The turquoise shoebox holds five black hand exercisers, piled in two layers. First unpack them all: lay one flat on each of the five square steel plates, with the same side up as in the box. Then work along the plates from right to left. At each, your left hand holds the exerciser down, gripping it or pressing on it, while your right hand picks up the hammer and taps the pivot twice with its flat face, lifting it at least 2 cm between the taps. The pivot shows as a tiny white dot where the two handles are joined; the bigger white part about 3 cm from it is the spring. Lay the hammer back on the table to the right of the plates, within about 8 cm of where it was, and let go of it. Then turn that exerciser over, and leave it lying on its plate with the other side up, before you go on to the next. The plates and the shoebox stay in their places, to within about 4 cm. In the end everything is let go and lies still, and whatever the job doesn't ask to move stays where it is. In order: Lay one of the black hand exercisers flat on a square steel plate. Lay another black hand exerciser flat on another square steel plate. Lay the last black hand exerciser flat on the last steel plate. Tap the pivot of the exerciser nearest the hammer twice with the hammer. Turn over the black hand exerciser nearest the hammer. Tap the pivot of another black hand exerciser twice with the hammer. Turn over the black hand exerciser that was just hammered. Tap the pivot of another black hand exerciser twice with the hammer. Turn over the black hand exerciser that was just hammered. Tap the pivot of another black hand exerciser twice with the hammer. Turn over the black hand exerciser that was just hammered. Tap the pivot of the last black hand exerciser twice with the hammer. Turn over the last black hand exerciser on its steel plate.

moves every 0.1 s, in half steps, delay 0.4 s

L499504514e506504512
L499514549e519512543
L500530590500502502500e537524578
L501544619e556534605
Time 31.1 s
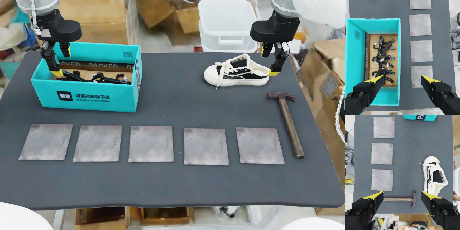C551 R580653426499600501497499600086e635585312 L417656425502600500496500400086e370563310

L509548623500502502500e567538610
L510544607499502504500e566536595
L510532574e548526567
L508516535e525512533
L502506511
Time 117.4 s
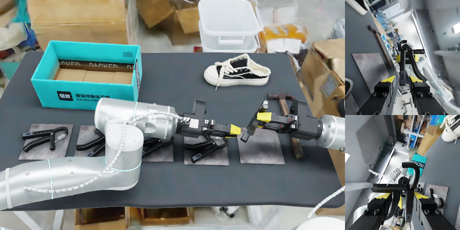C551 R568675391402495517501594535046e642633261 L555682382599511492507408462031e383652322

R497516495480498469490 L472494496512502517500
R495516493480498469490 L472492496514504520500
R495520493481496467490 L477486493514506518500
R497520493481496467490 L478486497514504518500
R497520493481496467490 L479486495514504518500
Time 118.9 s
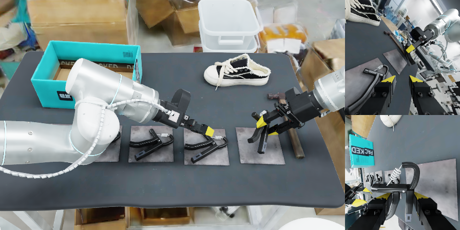C551 R576689391433574499574567491046e643575280 L533682381586551495538431439031e371612327

R507526497479496466490 L478478497514502518500
R508526500481496467490 L478478499514502518500
R510524502481498467490 L478478497514504518500
R510526502481498467490 L480476499514504518500
R509526504481498467490 L480474499514504518500
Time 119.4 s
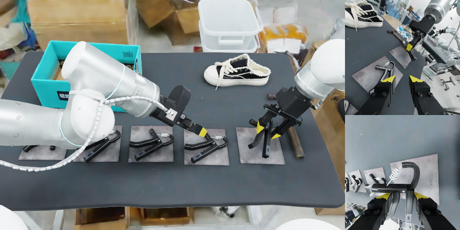C551 R579695389459590482591538481046e631558300 L526680380574567500547448429031e373589328

R509526504481498467490 L482472500516504518500
R503528507490498481490 L484474500513504515500
R496530509497498493490 L488476499511504513500
R501530504 L487480501511502513500
R502524500 L486478499513502515500
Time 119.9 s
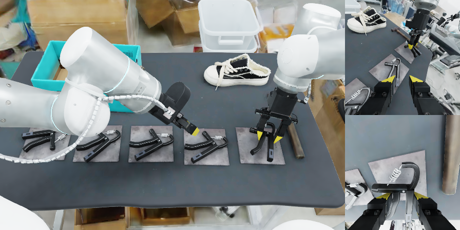C551 R583701388483593468597510478046e618550318 L520677380563577506552463423031e377572327

R502518498 L484474498514504518500
R502508500500500500521 L492478500510502510500
R500504500500500500521 L500484500
R500500502500500500518 L502494500
hold
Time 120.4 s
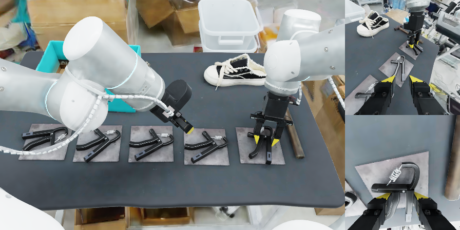C551 R583707389492593463598500479046e612552326 L515673379551585514555481419031e384555324

hold
hold
hold
R498474502 L480478497505502507500
R498446502 L460456495511504515500
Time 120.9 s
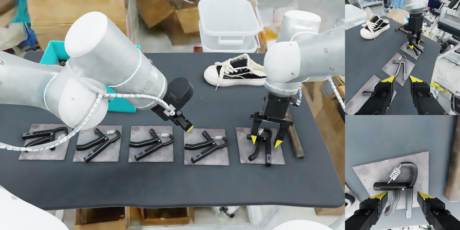C551 R583708389492593463598500479066e612552326 L514671379549586516555485418031e386549320

R500420508502500500476 L449432499516502518500
R502412511504500501476 L449422500516502518500
R500444510504500499486 L469446501512502511500
R500476508 L491470504505500503500
L498494500
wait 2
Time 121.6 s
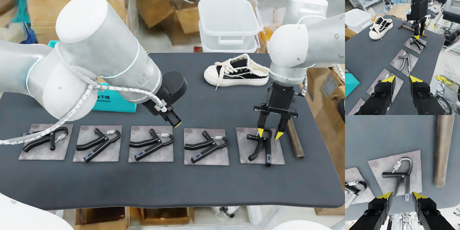C551 R583695389492592463598500479044e612547321 L505661378537590522554499416031e386538308

hold
R511500525509498504500e517510489
R538506583531494515500e558538462
R579512637557490528500e602578429
R623520651571492531500e625614403
R646534624568496524500e619636392
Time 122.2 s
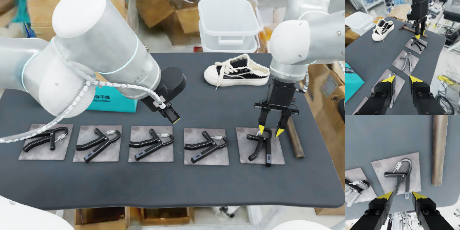C551 R583693389492593463598500479043e612546320 L504659378537590524554500416031e386536305

R635548574556500517500e592634404
R590544529535502510500e555594432
R543528502511504505500e522542468
R513510497
hold
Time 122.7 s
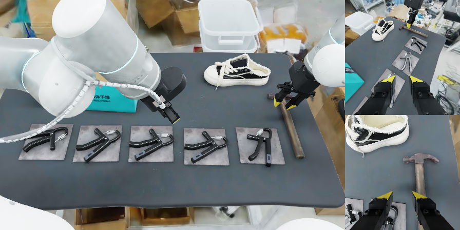C551 R604696424474596514597526499043e635568302 L504659378536590523554500416031e386536305

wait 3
L504510501e498508510
L511536505e497528538
L523572505496498499500e501554578
L538608505494498501500e511578611
L553632500e525596631
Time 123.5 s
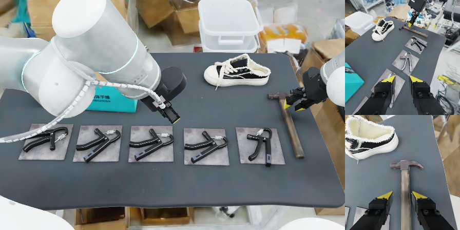C551 R613701425471593523596529501043e641578295 L504659378536590524554500416031e386538307

L569642493e541604635
L577640487e555604628
L577626485500506500500e561594608
L567600485502506498500e559576583
L546566486e541548553
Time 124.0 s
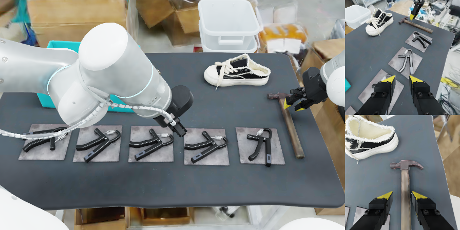C551 R613701425471593523596529501043e641578295 L509676379536590524556500417031e387550322

L520532492e521522523
L506510499
hold
hold
hold
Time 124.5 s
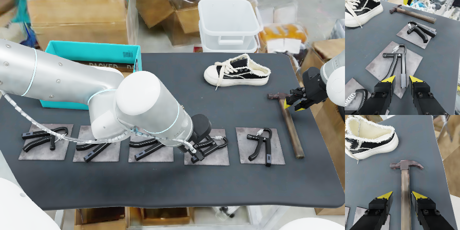C551 R613701425471593523596529501043e641578295 L525701376537590524554500416031e398569344

hold
R500506500 L502508498
R498512500 L500512498
R500516498 L500516498
R501518496 L500514498
R501516496 L500512498
R500514498 L500510498
